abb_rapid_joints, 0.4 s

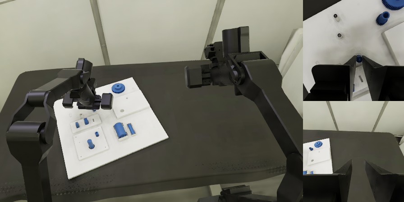R joints 0 69 73 -45 0 0, 347 -253 271, 76 -1 -65, -1 -100 0, 24. L joints -11 123 95 -45 0 0, 472 156 36, 30 -6 -95, -19 -98 0, 10. Camera -119 0 707, 66 -10 -75, -15 -99 0
T_ROB_R: MoveAbsJ [-0.4,68.8,72.8,-44.5,0.1,0.1], vmax, fine, tool0;
T_ROB_R: g_MoveTo 23.9;
T_ROB_L: MoveAbsJ [-11.3,123.1,95.4,-44.6,-0.4,0.0], vmax, fine, tool0;
T_ROB_L: g_MoveTo 10.5;

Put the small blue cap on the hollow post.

T_ROB_L: MoveAbsJ [-4.9,116.6,89.6,-45.3,-0.3,-0.2], vmax, fine, tool0;
T_ROB_L: g_MoveTo 6.7;
